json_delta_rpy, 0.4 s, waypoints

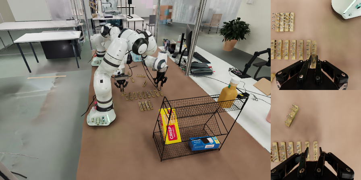R 537 -244 68, 2 1 -100, 100 -1 2, 46. L 159 -244 69, 2 -19 -98, -100 1 -2, 22. Camera 41 -1402 865, 17 81 -57, 98 -21 0

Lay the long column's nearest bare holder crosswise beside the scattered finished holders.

{"right": {"position": {"x": -96.1, "y": 105.9, "z": 6.6}, "rotation": {"roll": -0.6, "pitch": 1.4, "yaw": 1.7}, "grip": 0.52}, "left": {"position": {"x": -6.6, "y": 148.0, "z": 5.1}, "rotation": {"roll": 1.1, "pitch": 1.4, "yaw": 1.5}, "grip": 0.00}}
